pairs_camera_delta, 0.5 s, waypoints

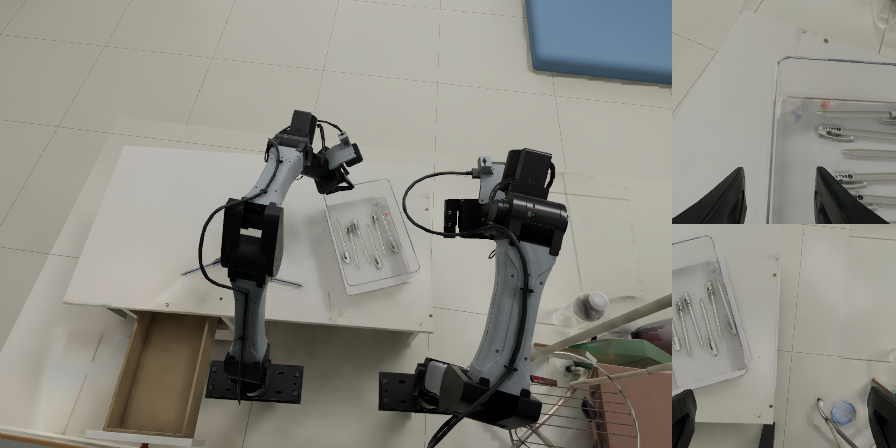R 260 -8 776, 1 -2 100, 100 3 -1, 98. L 27 -112 1038, 68 19 71, 28 82 -50, 41. Camera 1258, 1 -46 -89

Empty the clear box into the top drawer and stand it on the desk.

R: position x=+0 y=+0 z=+0 | L: position x=+18 y=-8 z=+7 rotation rx=+1.6 ry=+2.0 rz=+0.3 grip=+1
